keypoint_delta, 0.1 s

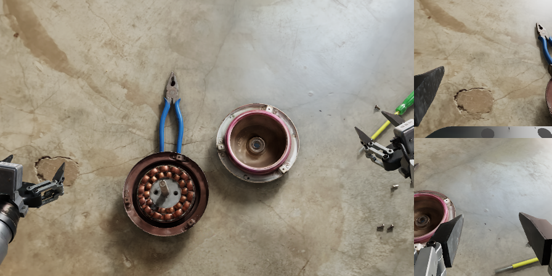R 320 949 348, -35 55 76, 86 -13 49, 61. L -321 953 274, 13 58 80, 99 -1 -15, 101. Camera 1181, 0 95 32, 100 0 0

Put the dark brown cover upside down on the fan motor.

R500507497526497512450499480
